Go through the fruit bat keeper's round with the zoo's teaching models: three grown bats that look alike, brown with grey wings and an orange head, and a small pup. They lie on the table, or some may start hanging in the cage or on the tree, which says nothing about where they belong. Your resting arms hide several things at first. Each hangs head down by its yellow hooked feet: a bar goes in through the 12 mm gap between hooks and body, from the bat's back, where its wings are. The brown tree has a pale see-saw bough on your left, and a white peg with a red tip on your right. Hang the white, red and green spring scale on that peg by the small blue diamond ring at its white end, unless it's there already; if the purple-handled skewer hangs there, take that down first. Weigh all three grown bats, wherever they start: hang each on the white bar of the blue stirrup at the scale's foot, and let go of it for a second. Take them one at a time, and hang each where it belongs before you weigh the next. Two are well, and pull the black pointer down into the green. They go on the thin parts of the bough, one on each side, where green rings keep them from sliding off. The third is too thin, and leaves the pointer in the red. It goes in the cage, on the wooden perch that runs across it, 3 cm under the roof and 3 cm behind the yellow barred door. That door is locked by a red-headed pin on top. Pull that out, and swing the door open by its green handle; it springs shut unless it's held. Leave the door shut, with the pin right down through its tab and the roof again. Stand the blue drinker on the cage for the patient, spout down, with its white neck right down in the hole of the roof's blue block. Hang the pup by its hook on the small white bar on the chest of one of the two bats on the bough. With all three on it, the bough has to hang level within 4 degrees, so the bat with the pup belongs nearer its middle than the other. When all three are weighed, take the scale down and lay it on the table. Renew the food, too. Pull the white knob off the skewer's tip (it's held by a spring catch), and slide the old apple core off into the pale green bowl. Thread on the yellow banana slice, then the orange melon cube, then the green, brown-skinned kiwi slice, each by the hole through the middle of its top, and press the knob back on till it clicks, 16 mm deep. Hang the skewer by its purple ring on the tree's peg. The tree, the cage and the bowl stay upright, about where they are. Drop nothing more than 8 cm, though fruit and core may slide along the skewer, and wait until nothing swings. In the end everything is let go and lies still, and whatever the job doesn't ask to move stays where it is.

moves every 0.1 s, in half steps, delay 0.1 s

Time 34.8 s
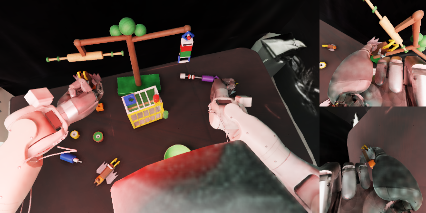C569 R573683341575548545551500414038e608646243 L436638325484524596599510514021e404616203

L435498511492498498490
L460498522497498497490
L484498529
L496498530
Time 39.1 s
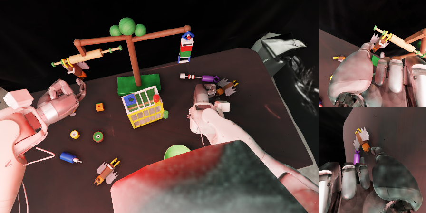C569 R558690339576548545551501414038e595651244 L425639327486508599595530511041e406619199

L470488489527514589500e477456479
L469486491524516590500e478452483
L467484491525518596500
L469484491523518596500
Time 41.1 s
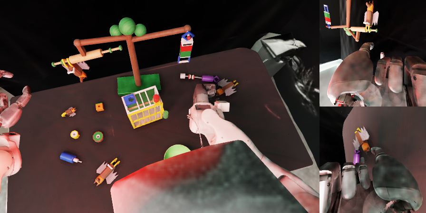C569 R558690339575548545551500414038e592653242 L401622316533538586430449549041e398597187

hold
hold
hold
hold
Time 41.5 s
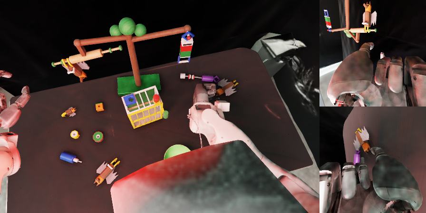C569 R558690340576548545551501414038e592653242 L401622316533538586430448549041e398596187

R512508508
R527516516
R528518518
R525516515
R521512512
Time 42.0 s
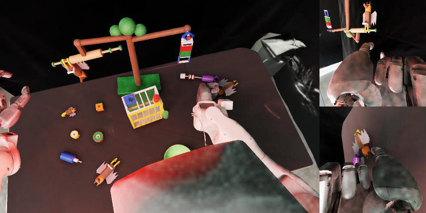C569 R563694343575548545551500414038e593653242 L401622316533538586430448549041e398596187

R518510511
R509506507500500500463
R501500502500500500463
R500498500500500500482
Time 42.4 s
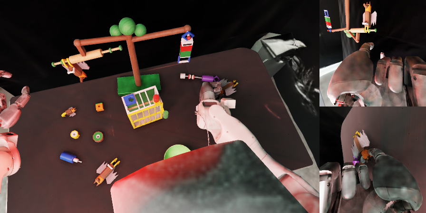C569 R565695344576548545551500414021e593653242 L401622316533538586430448549041e398596187

R500498500500502500482
R500500500500502500482
hold
hold
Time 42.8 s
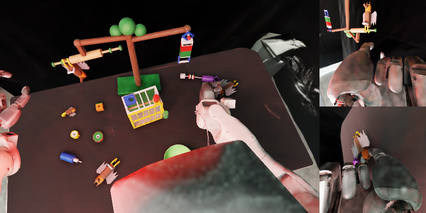C569 R565695344576548544550500414021e594652242 L401622316533538586430448549041e398596187

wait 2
R500478500
R500456500
R504446501501498498490
R504444501
R511458505507478481490
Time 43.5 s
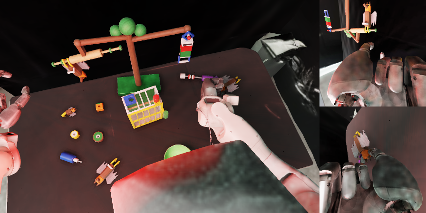C569 R565684344576547545551500414021e599650243 L401622316533538586430448549041e398596187

R519470507517458463490
R527480501516446442490
R529480502516440428490
R529482500514444421490e584426520
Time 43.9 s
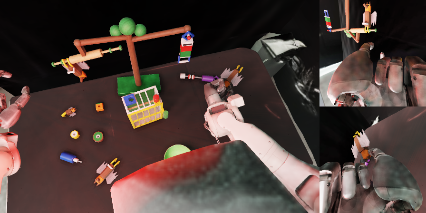C569 R569679345563511577578483439021e613641244 L401622316533538586430448549041e398596187

R526484497513448416490e571426522
R526484497514452415490
R525488493512456412490
R525490493513460410490
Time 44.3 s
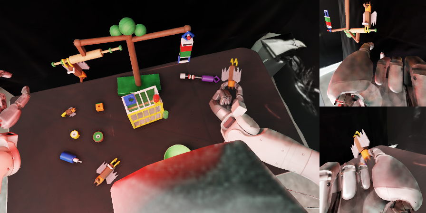C569 R573675344517470594565432467021e627626247 L401622316533538586430448549041e398596187

R525490493514462408490
R524492490516464407490
R526494491518466407490
R524496490520468408490
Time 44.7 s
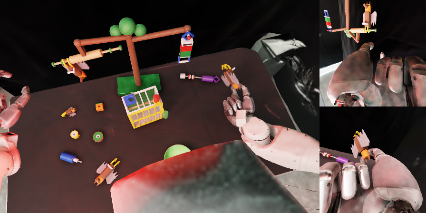C569 R577674341471464589521407469021e632617248 L401622316533538586430448549041e398596187

R524494490522470408490
R522496488524470409490
R524498488526470410490e515470490
R522502488528470410490e513474489
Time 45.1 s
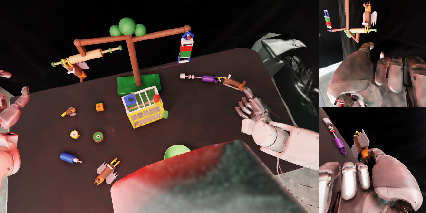C569 R581674339432484571467420451021e636609248 L401622316533538586430448549041e398596187

R523506486528470410490
R522504488529468411490
R522502488531466413490
R520504489527470427490
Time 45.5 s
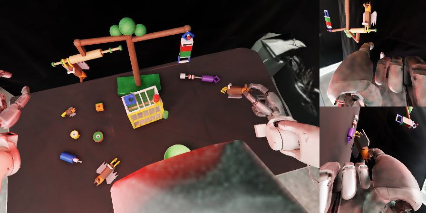C569 R585675335418523552443467425021e638603247 L401622316533538586430448549041e398596187

R517504492523476440490
R512502495518482459490
R509500496511488476490
R505500497505496489490
